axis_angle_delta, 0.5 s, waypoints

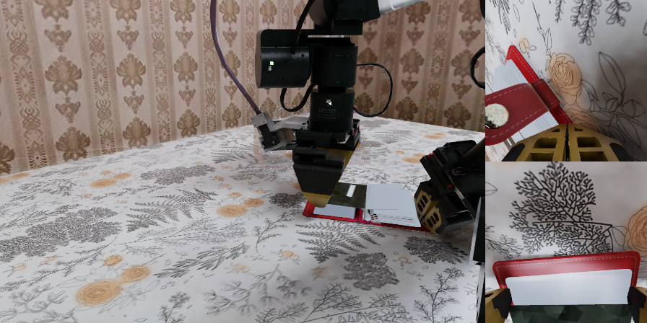R 295 88 27, 1 0 -100, 41 -91 1, 84. L 163 57 13, 59 -22 -78, -72 30 -63, 0. Camera -8 536 228, 69 -65 -30, -69 -73 0

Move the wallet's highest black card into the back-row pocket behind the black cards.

right position: 1.3 0.2 0.2; rotation: 0.27 -0.92 0.27 2.5; gripper: 8.1
left position: -0.2 0.2 -0.3; rotation: 0.60 0.75 -0.27 1.7
